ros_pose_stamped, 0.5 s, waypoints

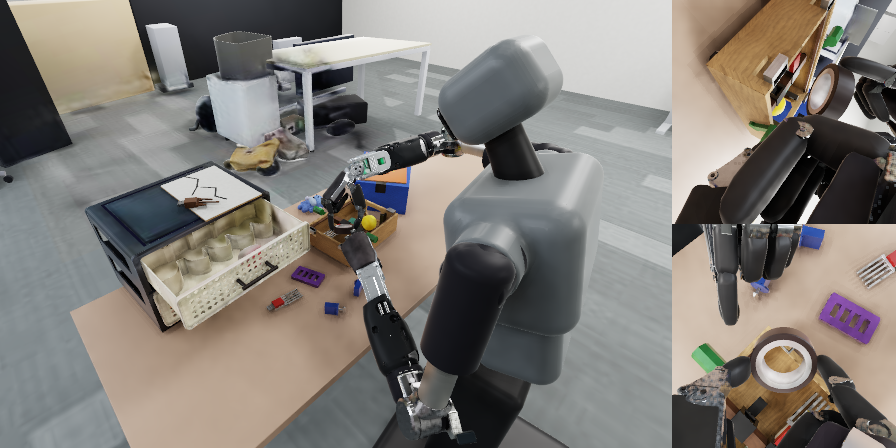R 381 5 122, -28 33 -90, 75 66 1, 52, tips 23 8 163, 10 71 151, -2 34 79, -16 33 80, -26 24 71. L 320 0 105, 59 -72 -35, 50 -1 87, 0, tips -24 39 155, -10 47 144, 2 34 81, 17 33 81, 27 23 72. Camera -56 613 679, 49 -64 -59, -80 -61 0
right_pose: {position: {x: 0.3808, y: 0.0047, z: 0.1220}, orientation: {x: -0.404, y: -0.888, z: -0.095, w: 0.199}}
right_gripper: {position: 0.0519}
right_thumb: {thumb_x: 0.0226, thumb_y: 0.0077, thumb_z: 0.1629}
right_index: {index_x: 0.0097, index_y: 0.0712, index_z: 0.1512}
right_middle: {middle_x: -0.0019, middle_y: 0.0340, middle_z: 0.0794}
right_ring: {ring_x: -0.0161, ring_y: 0.0333, ring_z: 0.0799}
right_little: {little_x: -0.0257, little_y: 0.0243, little_z: 0.0713}
left_pose: {position: {x: 0.3197, y: 0.0000, z: 0.1046}, orientation: {x: 0.706, y: 0.420, z: 0.086, w: 0.564}}
left_gripper: {position: 0.0000}
left_thumb: {thumb_x: -0.0240, thumb_y: 0.0389, thumb_z: 0.1552}
left_index: {index_x: -0.0099, index_y: 0.0472, index_z: 0.1439}
left_middle: {middle_x: 0.0016, middle_y: 0.0339, middle_z: 0.0810}
left_ring: {ring_x: 0.0170, ring_y: 0.0326, ring_z: 0.0806}
left_little: {little_x: 0.0266, little_y: 0.0233, little_z: 0.0718}

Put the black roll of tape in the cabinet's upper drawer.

right_pose: {position: {x: 0.3589, y: 0.0162, z: 0.2178}, orientation: {x: -0.273, y: -0.775, z: -0.348, w: 0.452}}
right_gripper: {position: 0.0010}
right_thumb: {thumb_x: 0.0226, thumb_y: 0.0076, thumb_z: 0.1629}
right_index: {index_x: 0.0096, index_y: 0.0709, index_z: 0.1512}
left_pose: {position: {x: 0.3197, y: 0.0000, z: 0.1046}, orientation: {x: 0.706, y: 0.419, z: 0.085, w: 0.564}}
left_thumb: {thumb_x: -0.0240, thumb_y: 0.0384, thumb_z: 0.1554}
left_index: {index_x: -0.0099, index_y: 0.0467, index_z: 0.1437}
